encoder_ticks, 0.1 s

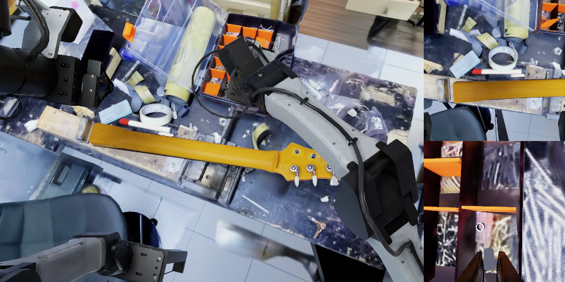R joints 46 150 135 -48 14 47, 455 94 48, 47 15 -87, -5 -98 -19, 13. L joints 12 78 98 -84 7 12, 278 350 314, 45 -2 -89, -2 -100 1, 98. Camera 70 40 721, 32 16 -93, 20 -97 -10
2566,3756,3585,1496,2202,2587,13,2188,2935,3160,1092,2123,2185,98

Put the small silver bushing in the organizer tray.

2566,3763,3583,1520,2198,2582,7,2188,2935,3160,1092,2123,2185,98
